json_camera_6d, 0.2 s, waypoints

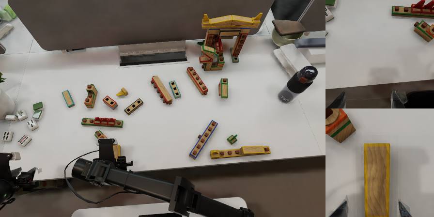R -198 211 847, -2 -3 100, 100 -8 1, 50. L -439 202 673, 2 -22 98, 100 0 -2, 44. Camera 903, -2 -46 -89
{"right": {"position": [-0.198, 0.211, 0.847], "rotation": [-0.078, -0.997, -0.029, 0.997, -0.079, 0.014], "gripper": 0.050}, "left": {"position": [-0.439, 0.202, 0.673], "rotation": [-0.003, -0.976, -0.216, 1.000, 0.002, -0.019], "gripper": 0.044}}

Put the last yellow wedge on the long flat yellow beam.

{"right": {"position": [-0.200, 0.203, 0.875], "rotation": [-0.073, -0.995, -0.063, 0.997, -0.074, 0.021], "gripper": 0.050}, "left": {"position": [-0.439, 0.202, 0.673], "rotation": [-0.002, -0.976, -0.216, 1.000, 0.002, -0.018], "gripper": 0.045}}
